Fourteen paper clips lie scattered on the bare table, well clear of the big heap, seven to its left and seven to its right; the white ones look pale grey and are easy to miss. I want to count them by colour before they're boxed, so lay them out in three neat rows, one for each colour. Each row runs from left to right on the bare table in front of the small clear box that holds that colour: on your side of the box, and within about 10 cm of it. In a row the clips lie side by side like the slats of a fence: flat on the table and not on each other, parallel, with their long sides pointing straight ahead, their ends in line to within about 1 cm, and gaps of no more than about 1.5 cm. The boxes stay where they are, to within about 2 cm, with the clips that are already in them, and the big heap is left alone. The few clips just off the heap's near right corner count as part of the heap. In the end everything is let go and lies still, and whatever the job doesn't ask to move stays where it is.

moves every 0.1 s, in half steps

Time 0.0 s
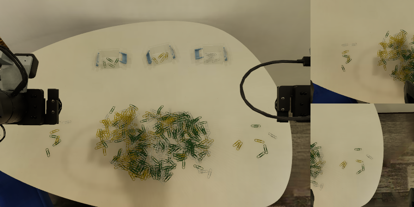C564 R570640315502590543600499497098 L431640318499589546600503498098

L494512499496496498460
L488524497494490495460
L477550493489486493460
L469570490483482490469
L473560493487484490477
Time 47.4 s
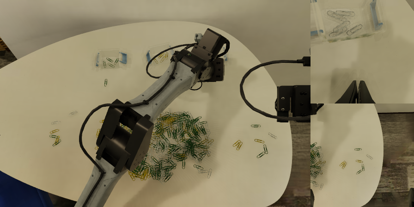C564 R570640315502590543600499497098 L537702374536583543593470480005

L505546507502496504500
L507544509502496504500
L507544509502496504500
L507544507502496504500
L505542507502496504500
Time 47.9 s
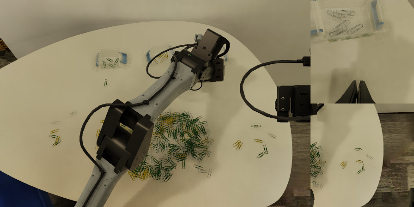C564 R570640315502590543600499497098 L537702374536583543593470480005

L505542507502496504500
L505542507502496504500
L505542507502496504500
L505542507502496504500
L505542507502496504500
L505536507
L505524507
L505504507
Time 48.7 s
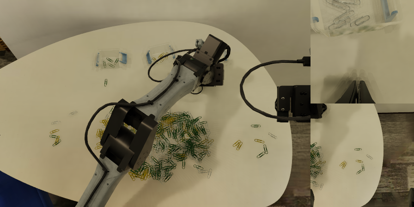C564 R570640315502590543600499497098 L538709374533585542594472482005

L503492508506498497500
L503490508504498496500
L501492506
L500494502
L500494502
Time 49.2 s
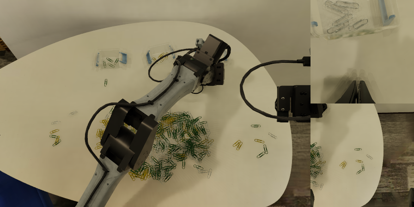C564 R570640315502590543600499497098 L538708375533584543594472482005

L496482502504504504530
L494470501503510508530
L466448494502518514517
L441434487504524521500
L414452474499526524500
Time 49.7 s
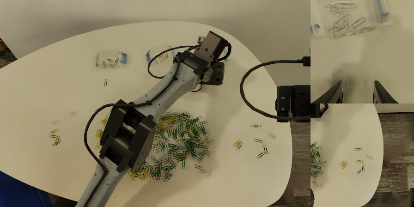C564 R570640315502590543600499497098 L535706373531586540594478474034

L398446473498526522500
L396438478500524516500
L427444486503520510500
L430456480501522510500
L428466474501524510500
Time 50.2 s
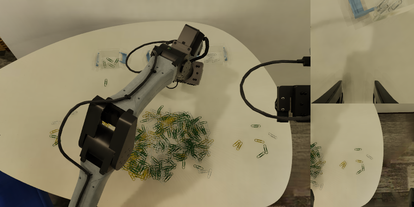C564 R570640315502590543600499497098 L518702370524590536593488466034

L415472464497526512500
L434464475499522508500
L429458484501520506500
L426462480501522508500
L415468466497526512500
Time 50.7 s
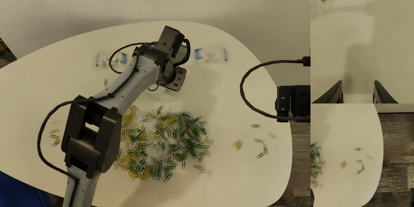C564 R570640315502590543600499497098 L504702366521593530590494456034

L432468474499522508500
L430468474499522508500
L427470470497524508500
L416472462495526509500
L431470470497522506500
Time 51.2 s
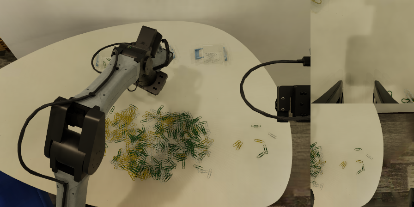C564 R570640315502590543600499497098 L489702363516596525585499447034

L431470470497522506500
L429472468497524508500
L418474461493528509500
L435474467495522506500
L429474466495522506500
